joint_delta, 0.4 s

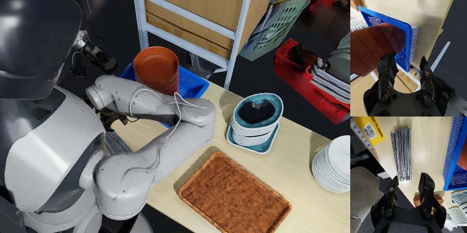R joints -7 -77 -14 -106 -15 27 75, 250 35 141, 1 7 -100, 94 -33 -1, 56. L joints 38 -42 -30 -72 162 -2 60, 453 213 127, 8 -64 -76, 2 77 -64, 56. Camera -134 -463 1277, 41 25 -88, 52 -85 0

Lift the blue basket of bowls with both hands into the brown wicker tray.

R541497491497540498487499 L466506548500491508490499
